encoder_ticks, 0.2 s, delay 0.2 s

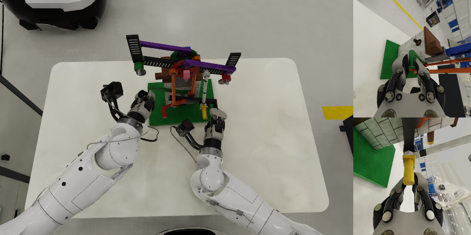R joints 110 82 -146 -72 -148 26 60, 546 -106 78, 97 -24 -8, 0 -31 95, 14. L joints 53 -49 -32 -99 -19 32 9, 582 115 166, 87 -34 -35, 2 -70 71, 15. Camera 186 53 897, 39 -2 -92, -6 -100 0
3298,2981,386,1229,366,2341,2729,14,2649,1492,1682,925,1829,2408,2155,15

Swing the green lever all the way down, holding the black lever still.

3295,2981,385,1230,370,2339,2726,7,2697,1494,1658,958,1795,2301,2169,8
